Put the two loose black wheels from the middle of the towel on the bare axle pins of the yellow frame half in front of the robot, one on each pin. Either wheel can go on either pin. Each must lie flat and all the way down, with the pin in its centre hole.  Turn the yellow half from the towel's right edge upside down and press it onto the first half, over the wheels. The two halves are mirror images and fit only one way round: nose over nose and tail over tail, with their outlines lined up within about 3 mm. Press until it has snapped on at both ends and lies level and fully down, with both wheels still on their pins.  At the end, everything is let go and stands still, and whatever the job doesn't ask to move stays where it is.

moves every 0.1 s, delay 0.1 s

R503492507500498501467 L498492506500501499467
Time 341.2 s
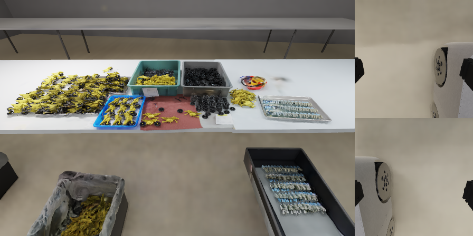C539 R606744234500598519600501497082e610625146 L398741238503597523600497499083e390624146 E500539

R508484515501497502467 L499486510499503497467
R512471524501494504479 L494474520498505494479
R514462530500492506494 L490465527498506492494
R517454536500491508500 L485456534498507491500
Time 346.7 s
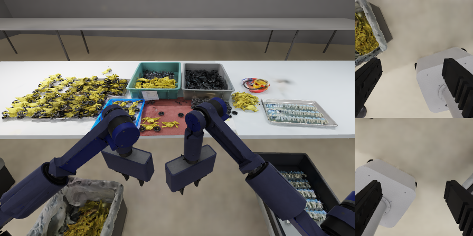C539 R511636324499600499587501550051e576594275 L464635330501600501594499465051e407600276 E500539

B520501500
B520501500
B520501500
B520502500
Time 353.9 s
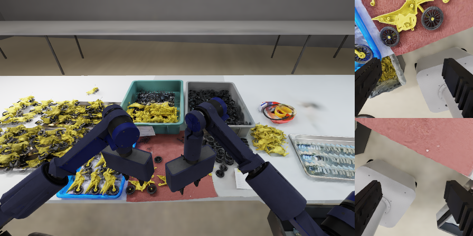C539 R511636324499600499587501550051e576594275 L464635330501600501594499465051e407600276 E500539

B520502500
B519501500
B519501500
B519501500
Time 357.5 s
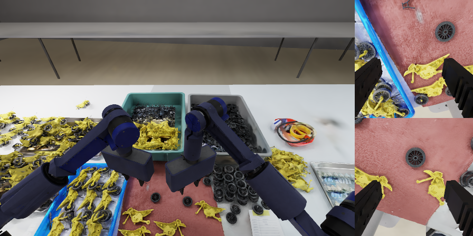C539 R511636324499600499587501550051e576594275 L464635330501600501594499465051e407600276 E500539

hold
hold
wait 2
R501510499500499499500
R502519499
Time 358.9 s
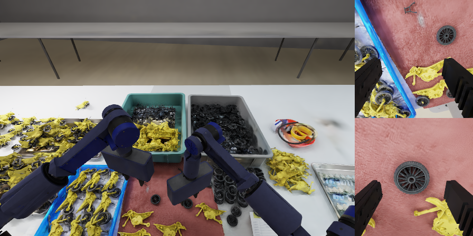C539 R511656324500600500587500550051e577601271 L464635330501600501594499465051e407600276 E500539

hold
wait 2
R498507499
R496513497
R497514497
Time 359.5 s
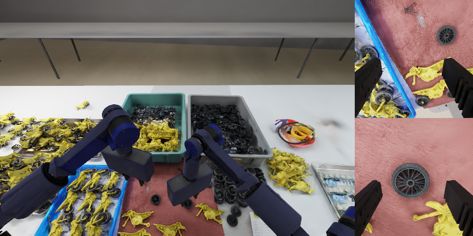C539 R511658324500600500587500550051e577602270 L464635330501600501594499465051e407600276 E500539

R499512499
R500506500
hold
hold
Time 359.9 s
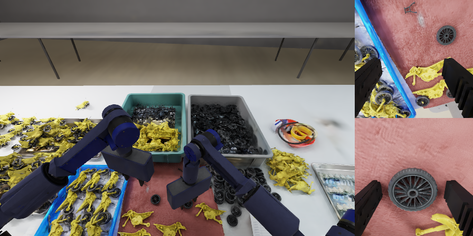C539 R511662323500600499587500549051e577603269 L464635330501600501594499465051e407600276 E500539

hold
R500500500500500500495
R500500500500500500495
R500500500500500500491
R500500500500500500491
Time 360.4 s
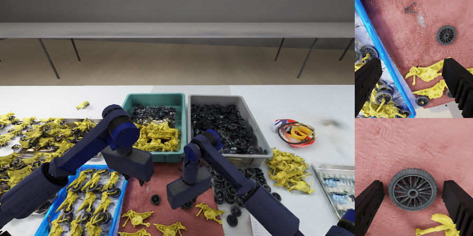C539 R511662323500600499587500550046e577603269 L464635330501600501594499465051e407600276 E500539

R500500500500500500491
R500501500500500500491
R500501500500500500491
R500500500500500500491
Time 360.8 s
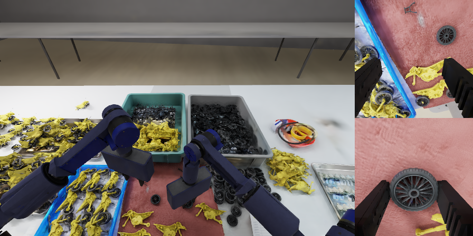C539 R511662323500600499587500550037e577603269 L464635330501600501594499465051e407600276 E500539

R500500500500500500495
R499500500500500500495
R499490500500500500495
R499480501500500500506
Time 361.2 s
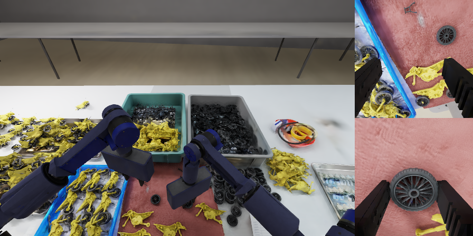C539 R511662323500600499587500550036e577603269 L464635330501600501594499465051e407600276 E500539

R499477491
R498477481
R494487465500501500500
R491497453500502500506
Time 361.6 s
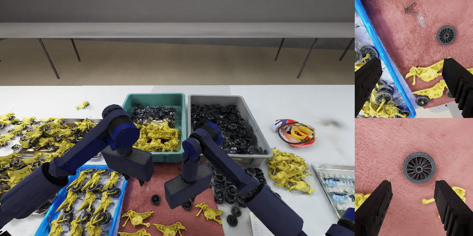C539 R509652318500600501587499549034e577603269 L464635330501600501594499465051e407600276 E500539

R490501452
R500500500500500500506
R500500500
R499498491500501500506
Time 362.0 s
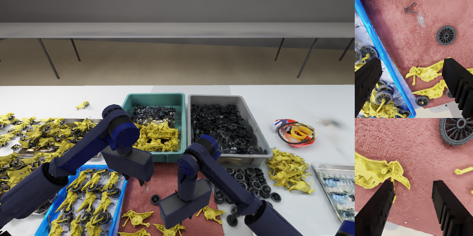C539 R508652307501600500588499548030e578608265 L464635330501600501594499465051e407600276 E500539

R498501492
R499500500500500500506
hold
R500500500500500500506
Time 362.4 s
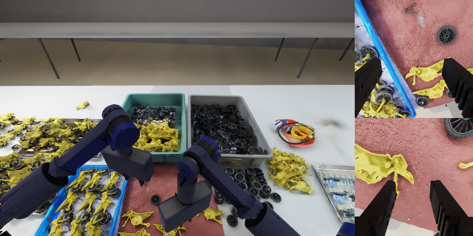C539 R507652304501600499587500549027e578609264 L464635330501600501594499465051e407600276 E500539

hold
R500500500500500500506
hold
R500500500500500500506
